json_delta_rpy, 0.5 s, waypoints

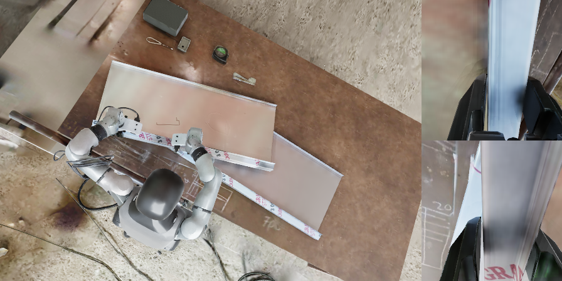R 297 -5 80, -9 -10 -99, 94 31 -11, 28. L 204 284 89, -9 -12 -99, -95 -30 12, 28. Camera 3 -3 1363, 28 -4 -96, 48 -86 17

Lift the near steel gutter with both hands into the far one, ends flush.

{"right": {"position": {"x": 3.7, "y": 0.5, "z": 7.8}, "rotation": {"roll": 0.9, "pitch": -4.6, "yaw": 0.1}, "grip": 0.00}, "left": {"position": {"x": 3.2, "y": 0.6, "z": 6.6}, "rotation": {"roll": 0.7, "pitch": -4.4, "yaw": 0.3}, "grip": 0.00}}
